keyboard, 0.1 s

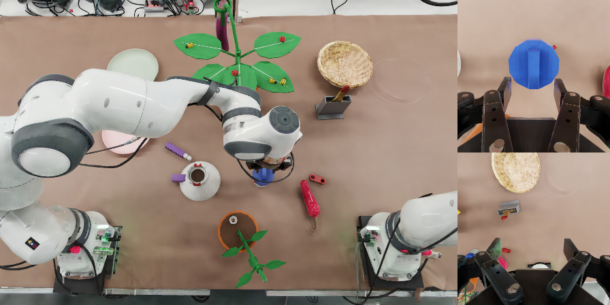R 537 535 616, 2 100 -7, 100 -3 -9, 85. L 115 904 272, -1 100 -1, 100 1 -1, 48. Camera 1053, -1 94 35, 100 1 0

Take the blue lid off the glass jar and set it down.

L> x1
